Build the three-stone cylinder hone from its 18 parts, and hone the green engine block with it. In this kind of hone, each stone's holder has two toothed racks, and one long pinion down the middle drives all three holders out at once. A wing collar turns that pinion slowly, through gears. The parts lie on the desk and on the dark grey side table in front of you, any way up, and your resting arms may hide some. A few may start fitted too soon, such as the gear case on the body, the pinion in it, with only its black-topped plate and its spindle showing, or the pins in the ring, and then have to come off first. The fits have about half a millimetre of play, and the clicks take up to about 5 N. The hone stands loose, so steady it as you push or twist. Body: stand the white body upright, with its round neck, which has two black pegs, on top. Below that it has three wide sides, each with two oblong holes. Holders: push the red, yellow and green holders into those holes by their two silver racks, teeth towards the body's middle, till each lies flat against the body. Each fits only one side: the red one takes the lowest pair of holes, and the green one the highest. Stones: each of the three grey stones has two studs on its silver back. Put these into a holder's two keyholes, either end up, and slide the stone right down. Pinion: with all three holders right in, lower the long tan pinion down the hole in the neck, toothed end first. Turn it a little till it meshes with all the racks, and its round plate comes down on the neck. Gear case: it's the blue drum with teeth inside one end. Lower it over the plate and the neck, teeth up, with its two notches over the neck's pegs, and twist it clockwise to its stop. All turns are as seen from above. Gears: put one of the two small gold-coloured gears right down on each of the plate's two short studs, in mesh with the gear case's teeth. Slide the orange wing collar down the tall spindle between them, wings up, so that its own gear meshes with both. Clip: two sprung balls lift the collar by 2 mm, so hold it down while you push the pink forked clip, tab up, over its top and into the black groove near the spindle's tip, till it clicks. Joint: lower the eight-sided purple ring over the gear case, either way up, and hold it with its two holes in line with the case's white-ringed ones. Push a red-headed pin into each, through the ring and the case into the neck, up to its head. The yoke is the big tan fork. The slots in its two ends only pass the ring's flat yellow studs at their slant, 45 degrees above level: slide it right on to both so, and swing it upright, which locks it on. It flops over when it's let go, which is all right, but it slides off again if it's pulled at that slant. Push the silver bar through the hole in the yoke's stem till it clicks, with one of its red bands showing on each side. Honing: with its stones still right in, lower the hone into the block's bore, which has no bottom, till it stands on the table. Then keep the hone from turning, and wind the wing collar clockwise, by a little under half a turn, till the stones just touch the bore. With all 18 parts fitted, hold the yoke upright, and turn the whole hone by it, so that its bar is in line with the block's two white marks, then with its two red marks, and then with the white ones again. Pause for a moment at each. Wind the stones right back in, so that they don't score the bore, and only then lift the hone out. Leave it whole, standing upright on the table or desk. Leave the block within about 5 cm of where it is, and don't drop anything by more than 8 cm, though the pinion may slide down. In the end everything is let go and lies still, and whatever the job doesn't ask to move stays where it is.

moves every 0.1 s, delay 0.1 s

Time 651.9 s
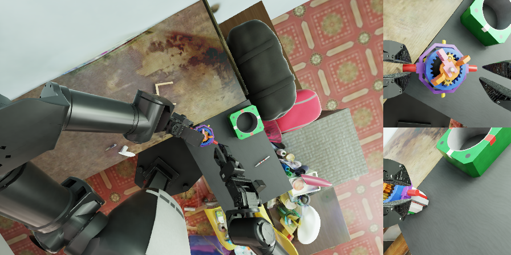C596 R530678211475583551455537419023e580603105 L499685229533592479453497412013e428554246

R500496499
R499497499
R499498499
R499498500
hold
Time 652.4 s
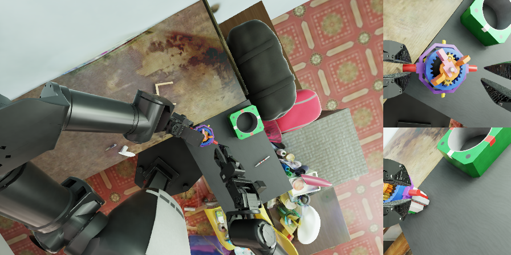C596 R530677210475582551455537419023e580603105 L499685229533592479453497412013e428554246

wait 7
L500501500500500501514
L500501500500500501511
L501500499500500500509
hold
hold
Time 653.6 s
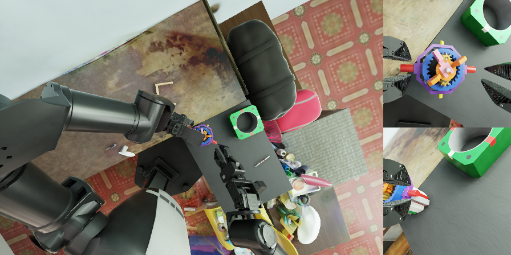C596 R530677210475582551455537419023e580603105 L499685230533592479453497412023e428554246

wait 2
L498496501
L497492502
L496488503
L495486504
L496489503
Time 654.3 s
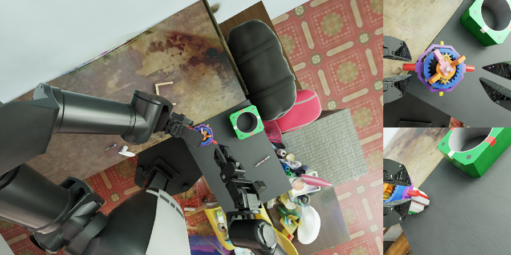C596 R530677210475582551455537419023e580603105 L498681230533592479453497412023e426552245

L496489503
L496488502
L497486503
L497488502
L498487502500500500510
